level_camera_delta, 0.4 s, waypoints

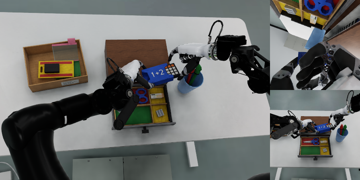R 270 748 372, -60 70 -39, -25 29 92, 76, tips -45 104 189, -40 194 200, -49 123 148, -68 130 138, -87 137 128. L 179 763 340, 89 45 9, -26 31 91, 66, tips 35 97 188, 36 195 198, 43 125 148, 65 130 140, 85 134 133. Camera 911, 15 92 35, 99 -17 0

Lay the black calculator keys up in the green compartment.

R498502498500500500455t500508498i496489503l500500500 L500500500500500500456t500500500
